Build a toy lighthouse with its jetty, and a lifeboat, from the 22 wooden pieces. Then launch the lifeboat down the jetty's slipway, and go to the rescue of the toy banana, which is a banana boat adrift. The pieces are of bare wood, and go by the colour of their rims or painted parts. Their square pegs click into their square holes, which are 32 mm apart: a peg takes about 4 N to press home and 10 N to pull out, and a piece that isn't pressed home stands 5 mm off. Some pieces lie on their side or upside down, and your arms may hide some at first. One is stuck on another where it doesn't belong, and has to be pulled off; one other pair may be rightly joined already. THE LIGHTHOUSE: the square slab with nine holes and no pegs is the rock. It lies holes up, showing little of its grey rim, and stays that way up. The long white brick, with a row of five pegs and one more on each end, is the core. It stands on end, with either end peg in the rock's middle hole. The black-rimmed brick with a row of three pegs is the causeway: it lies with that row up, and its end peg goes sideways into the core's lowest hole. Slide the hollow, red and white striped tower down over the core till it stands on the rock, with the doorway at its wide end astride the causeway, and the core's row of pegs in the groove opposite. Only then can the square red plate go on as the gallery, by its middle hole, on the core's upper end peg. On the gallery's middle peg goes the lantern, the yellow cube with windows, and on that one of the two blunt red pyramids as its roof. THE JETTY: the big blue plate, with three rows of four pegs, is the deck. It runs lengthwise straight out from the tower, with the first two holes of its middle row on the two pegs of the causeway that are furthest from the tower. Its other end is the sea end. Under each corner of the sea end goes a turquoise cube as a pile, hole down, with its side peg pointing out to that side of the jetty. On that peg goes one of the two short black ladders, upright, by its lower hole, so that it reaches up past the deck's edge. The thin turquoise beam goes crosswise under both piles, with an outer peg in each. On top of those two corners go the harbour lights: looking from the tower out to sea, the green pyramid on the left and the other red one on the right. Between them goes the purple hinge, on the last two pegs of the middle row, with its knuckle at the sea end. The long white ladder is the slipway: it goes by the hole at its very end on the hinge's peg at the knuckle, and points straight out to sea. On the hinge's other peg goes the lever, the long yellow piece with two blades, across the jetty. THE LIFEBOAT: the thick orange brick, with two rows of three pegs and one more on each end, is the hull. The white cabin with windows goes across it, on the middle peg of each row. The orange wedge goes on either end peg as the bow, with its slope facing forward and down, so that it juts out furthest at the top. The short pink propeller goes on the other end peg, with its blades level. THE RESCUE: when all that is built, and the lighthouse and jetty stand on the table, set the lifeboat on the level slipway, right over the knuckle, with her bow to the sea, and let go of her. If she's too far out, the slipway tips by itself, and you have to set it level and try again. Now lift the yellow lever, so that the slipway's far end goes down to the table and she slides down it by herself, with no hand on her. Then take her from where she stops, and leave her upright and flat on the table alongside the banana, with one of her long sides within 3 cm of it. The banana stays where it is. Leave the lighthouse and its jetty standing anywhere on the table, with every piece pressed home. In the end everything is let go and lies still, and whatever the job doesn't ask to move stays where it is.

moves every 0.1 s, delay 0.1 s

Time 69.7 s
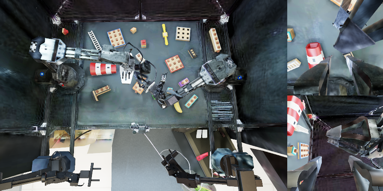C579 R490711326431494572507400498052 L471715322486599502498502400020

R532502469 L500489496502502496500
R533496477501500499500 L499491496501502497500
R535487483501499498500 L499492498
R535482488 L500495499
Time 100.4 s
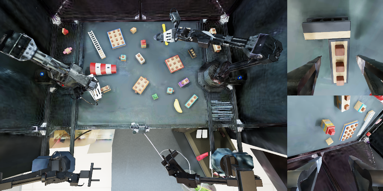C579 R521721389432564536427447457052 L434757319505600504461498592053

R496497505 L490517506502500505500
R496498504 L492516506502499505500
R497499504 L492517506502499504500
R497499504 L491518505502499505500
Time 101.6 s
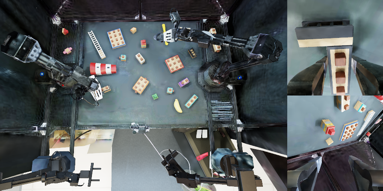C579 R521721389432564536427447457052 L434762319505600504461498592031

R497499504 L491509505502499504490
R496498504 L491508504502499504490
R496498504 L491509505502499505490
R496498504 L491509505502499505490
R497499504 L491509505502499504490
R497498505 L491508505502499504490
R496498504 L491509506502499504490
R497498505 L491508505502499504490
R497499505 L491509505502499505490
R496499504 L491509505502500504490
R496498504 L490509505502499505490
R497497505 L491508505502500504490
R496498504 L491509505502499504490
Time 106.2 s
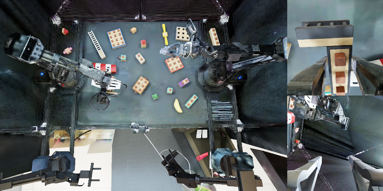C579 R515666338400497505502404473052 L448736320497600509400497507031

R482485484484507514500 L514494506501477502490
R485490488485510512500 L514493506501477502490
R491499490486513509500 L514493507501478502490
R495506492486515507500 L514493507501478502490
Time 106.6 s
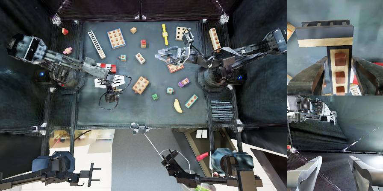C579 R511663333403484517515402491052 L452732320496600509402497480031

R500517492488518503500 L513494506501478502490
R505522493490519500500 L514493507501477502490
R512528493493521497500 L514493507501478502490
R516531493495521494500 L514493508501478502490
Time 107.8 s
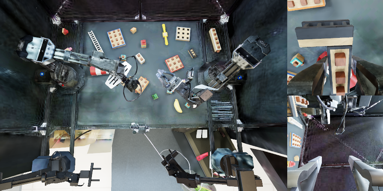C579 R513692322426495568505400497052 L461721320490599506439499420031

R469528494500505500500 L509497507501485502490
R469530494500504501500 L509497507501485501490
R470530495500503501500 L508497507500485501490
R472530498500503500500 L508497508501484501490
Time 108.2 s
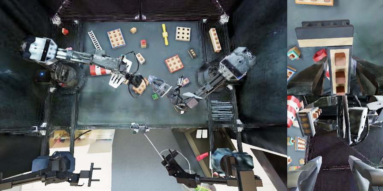C579 R504702319429494571505400497052 L464719320489599505454500411031

R475525500 L508497508501484501490
R479522501499502500500 L507499507501486502490
R484516502 L506500505500490502490
R486509505 L507499506500489501490
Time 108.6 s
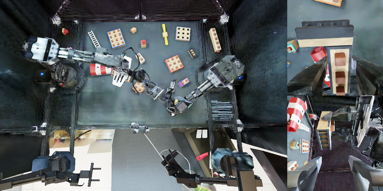C579 R497710319431494572505400497052 L466717321489599504469501405031

R487504507 L507499507501488501490
R489502510 L507499507501488501490
R489500509 L507500506501489501490
R492500505 L505501506501493501490
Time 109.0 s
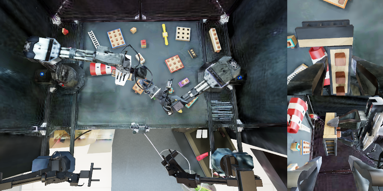C579 R494711321431494572505400497052 L468715321489599503481501402031

R494500502 L505501507500491502490
R496500501 L506499506500489501490
R497499500 L507499506501487502490
R497500501 L507498507501489501490
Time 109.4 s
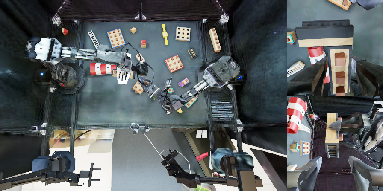C579 R493711321431494572505400497052 L469713321488599503492502400031

R497500500 L505501506501493501490
R497499501 L504503505500496501490
R497500500 L502504504
R497501501 L502505504
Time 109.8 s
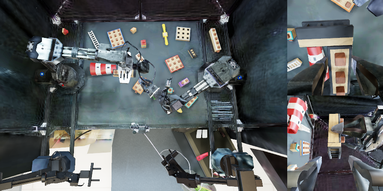C579 R493711321431494572505400497052 L470713322488599502497502400031

R497500501 L502504504
R497500501 L502504503
R497499500 L502504503
R497499500 L502504503
R497499502 L502504504
R497500501 L502502503
R497500500 L501501502
R497499501
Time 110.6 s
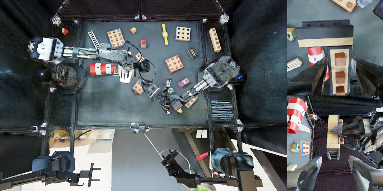C579 R493711321431494572505400497052 L470713322487599502498502400031

R497500501
R497500501 L501501501
R497500501
R497499500 L501502500
R498500502
R497500501 L501502501
R497500501
R497500501
R492497510499500502500
R489497517499500503500
R488495520499500503500
R488497517
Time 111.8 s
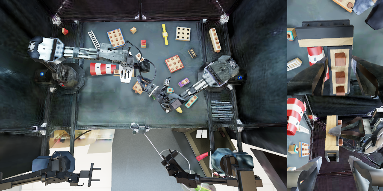C579 R491710325431493572507400497052 L471714322487599502498502400031

R488498512
R489500509500500500500
R490500509
R491501507
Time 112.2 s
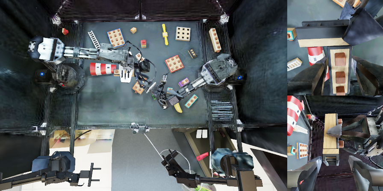C579 R488710329431493572507400497052 L471714322487599502498502400031

R491500506
R492498507
R491498507
R492499506
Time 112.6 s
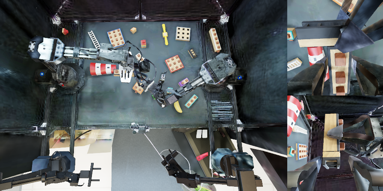C579 R486710330431493572507400497052 L471714322487599502498502400031

R494499503
R496500503
R496499501500500499466
R497499501500500499466
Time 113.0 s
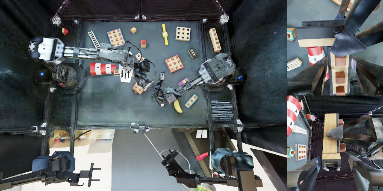C579 R485710331431493572507400497041 L471714322487599502498502400031

R497499502500500500478
R497495501500500501489
R496494502500500501489
R497494501500500501489
R497495501
R497495501
R497495501
R497495501
R497494502
R497495502 L499501498
R497495501
R497495502
R497495501
R497494502
R497494501
R497494501
R497495503
R497493502
R497495501
R497494501
R497495502
R497494501
R497493501
R497494501
R497493500
R497493501
R497494502
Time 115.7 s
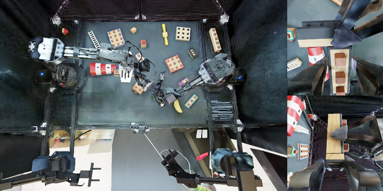C579 R485712331431495572505400497031 L471714322487599502499502400031

R498493501
R498495502
R498494502
R503494501500500502490 L495498499
R507492498499500503490 L491497498500501499490
R511493499 L487497499
R516492500 L484496500
R514493500 L484498500
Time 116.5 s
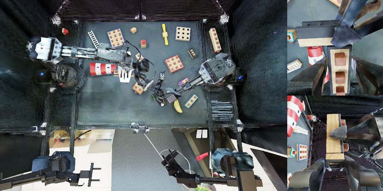C579 R486711331430494571506400497031 L470714323490599503498502400031

R515495500 L484497499500501503490
R511499500 L490496499
R511499499 L491494499
R509500499 L494494500
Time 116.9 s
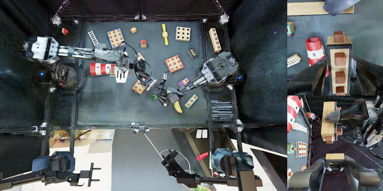C579 R490710331431493572508400497031 L464714322486599503498502400031

R509499498 L495494499
R510501499 L494495500
R509500499 L494496499
R506499498 L497495499
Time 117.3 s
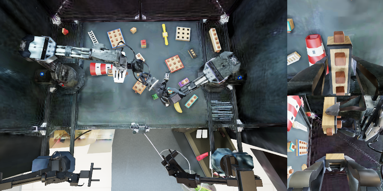C579 R492710331431493572508400497031 L462714323486599503498502400031

R503499498 L500495500
R503500499 L500495499
R503500499 L500495500
R503500499 L500496499
R503500499 L501496499
R502499499 L501495499
R502500498 L501496499
R502501499 L501496499
L500495499
L501495500
L500496500
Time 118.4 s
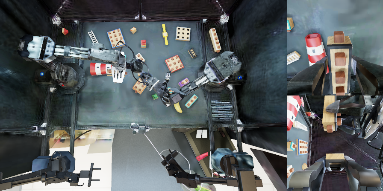C579 R493710331431493572508400498031 L462714323486599503498502400031

L501496500
L500496500
L501496499
L501496499
L500496499
L501496499
L501495500
L501496499
L501495499
R489489496497495500490 L496494513499495498490
R479480493494491500490 L491493527499491498490
R475477491494489500490 L490493535499489498490
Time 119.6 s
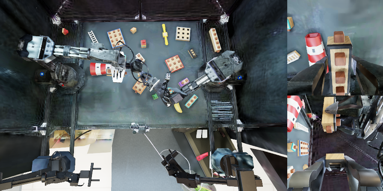C579 R491708329427496569507400502031 L460713325486599502500502400031

R473474491494488500490 L490491540500487497490
R473474488495487500490 L489491540499486497490
R475474488495487500490 L489491536499487497490
R477472485496486500490 L487493537499486497490
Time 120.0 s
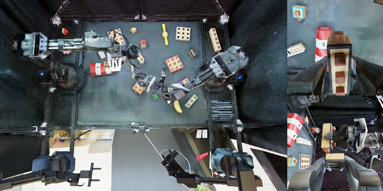C579 R483701324418501557505401509031 L457711337488599499517501401031

R477469484497485500490 L485492537499486497490
R479471487498487501490 L485492533500487497490
R481469485498485501490 L491494523500492497490
R480465481499483502490 L496497510500497498490
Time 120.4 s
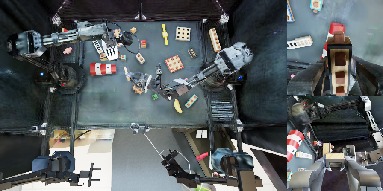C579 R477693319409504542502401514031 L453710347491600497531500405031

R484469485500486502490 L500497503
R485471483500485502490 L501498501
R485473480500483502490 L500498501
R485477475500480501490 L500497502
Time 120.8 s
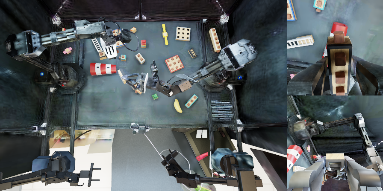C579 R472685311403504524500401515031 L453710347491600497531500405031

R486483473501479500490 L501498501
R489492474502479498490 L501498501
R491498476503480496490 L501497501
R494506478504481494490 L502497501
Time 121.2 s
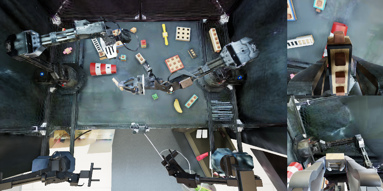C579 R469685301400507498493401513031 L453710347491600497531500405031

R496511480504482492490 L501497501
R500515484505484490490 L501497501
R502519489506485488490 L501497501
R504522495507487486490 L501497501
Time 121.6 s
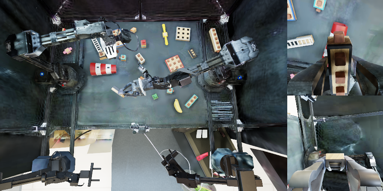C579 R471692294405521478477403505031 L453710347491600497531500405031

R506526500508489484490 L501498501
R508525505508492484490 L501498501
R510525509507494484490 L501497502
R511524514509496485490 L501498501
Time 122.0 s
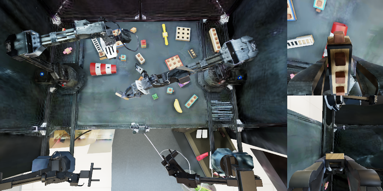C579 R475705294415543470458410492031 L453710347491600497531500405031

R509520516508497487490 L501497502
R507514515507499489490 L501498501
R502505510503500494490 L501497501
R501502510503500496490 L501497502
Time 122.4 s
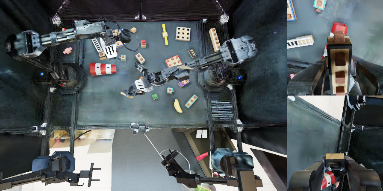C579 R480713298423558472445419483031 L453710347491600497531500405031

R500500511502501496490 L501497502
R501501511503501496490 L501497501
R500500511502501497490 L501497501
R499498508502501498490 L501498501
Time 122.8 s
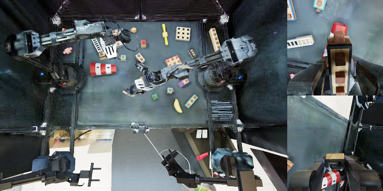C579 R482716301427564474440423480031 L453710347491600497531500405031

R499498509502501498490 L501497501
R499498509501501498490 L502497502
R499497508501501498490 L501497501
R497496508 L500498501
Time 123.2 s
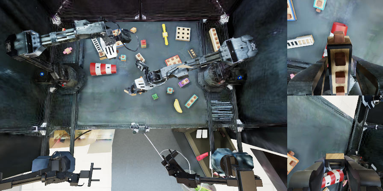C579 R483718303430567476436426478031 L453710347492600497531500405031

R496494505 L502497502
R495493504 L501498501
R495494503 L501497501
R495492503 L500497501
R495492503 L501498501
R496493503 L501497501
R495492503 L501497501
R495492503 L501497501
R495493504 L501497501
R495493503 L501497501
R495492503 L501498501
R495492503 L501497501
R494492503 L501498501
R495493503 L501498501
R494492502 L501497501
R495493503 L501497501
R495492503 L501497502
R495492503 L501498501
R495493502 L501497501
R498501509501502497490 L501497501
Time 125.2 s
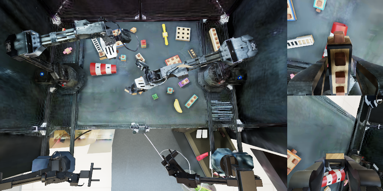C579 R484718304430568477436427477031 L453710347492600497531500405031

R503508514503503493490 L501497501
R504515518505504491490 L502497501
R505520519506504490490 L501497501
R509521524508504488490 L501498501
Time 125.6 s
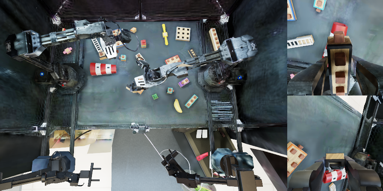C579 R486722308436575483429434476031 L453710347492600497531500405031

R514520531510505486490 L501497501
R511515528508505489490 L501497501
R512514528508506489490 L502498501
R514515531509507488490 L501497501
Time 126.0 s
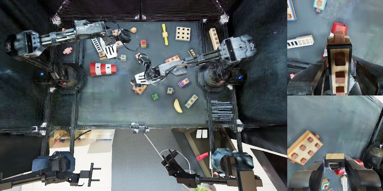C579 R492727318447584494419447474031 L453710347492600497531500405031

R512512527508506490490 L501498501
R513512530508506490490 L502497502
R516514532509508489490 L501497501
R514512529508507491490 L501497501
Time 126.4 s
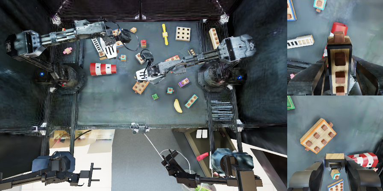C579 R497730328457590507412460475031 L453710347492600497531500405031

R514514531510508491490 L501497501
R517517535511509490490 L501497501
R516518531510508490490 L501497501
R516520531510508490490 L501497501
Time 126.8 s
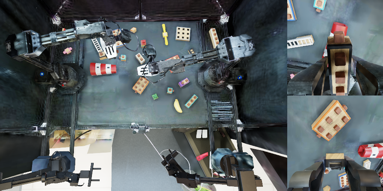C579 R502733338465592521407470479031 L453710347492600497531500405031

R519523534511509490490 L501498501
R518522531510508491490 L501498501
R518523533511507491490 L502497502
R518524534512508491490 L501498501
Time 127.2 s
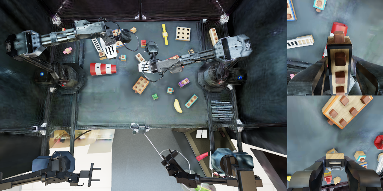C579 R506738348475591534404479484031 L453710347492600497531500405031

R518523531511507491490 L502497501
R519523533512507491490 L501497501
R520523535514507491490 L501497501
R519521532512507492490 L501498501
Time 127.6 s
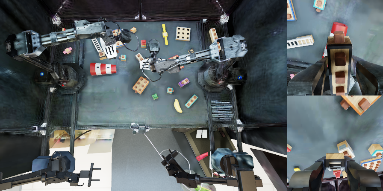C579 R511743359484586548401488490031 L453710347492600497531500405031

R520520533513506492490 L501498502
R521519536515506492490 L501497501
R520518531513505493490 L501497502
R518519527512504494490 L501498501
